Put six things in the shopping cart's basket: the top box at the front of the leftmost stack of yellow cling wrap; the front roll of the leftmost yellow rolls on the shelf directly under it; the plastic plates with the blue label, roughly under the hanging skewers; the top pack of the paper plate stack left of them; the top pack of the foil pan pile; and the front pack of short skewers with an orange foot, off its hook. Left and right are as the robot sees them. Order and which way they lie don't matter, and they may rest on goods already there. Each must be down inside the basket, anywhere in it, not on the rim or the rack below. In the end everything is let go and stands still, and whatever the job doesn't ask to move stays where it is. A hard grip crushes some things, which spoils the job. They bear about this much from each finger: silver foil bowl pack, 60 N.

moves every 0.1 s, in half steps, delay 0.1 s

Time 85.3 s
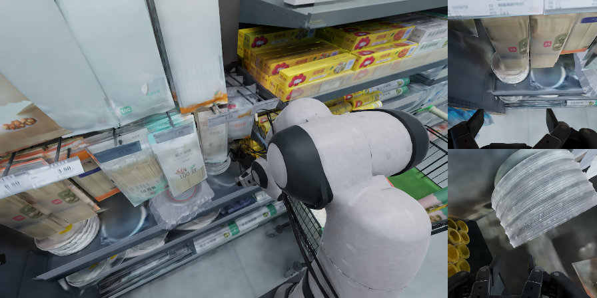C546 R514675411452527584417453468043e548554300 L376614271479586546591500541089e457570142

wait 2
R492504514
R484510528
R473518549
R470524557
R472520553
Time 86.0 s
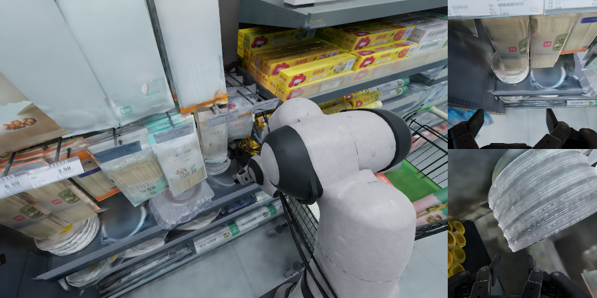C546 R510677419452527584417454468043e546556304 L376614271479586546591500541089e457570142

R475516544
R481512535
R481514535
R500500500
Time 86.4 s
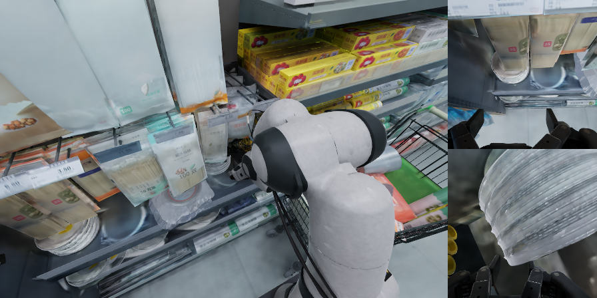C546 R507679423453527584417453468043e543560307 L376614271479586546591500541089e457570142

R500500500
R514500488
R509494495
R500498494
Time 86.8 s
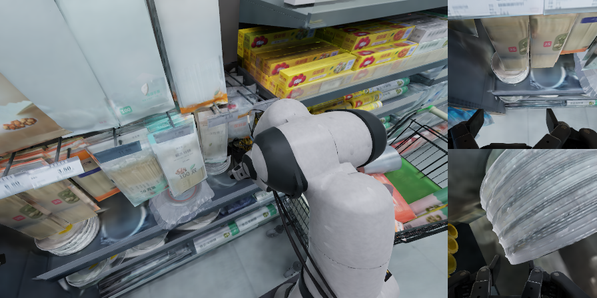C546 R508679422453527584417454469043e543560307 L376614271479586546591500541089e457570142

hold
hold
hold
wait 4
R508496486500500500479
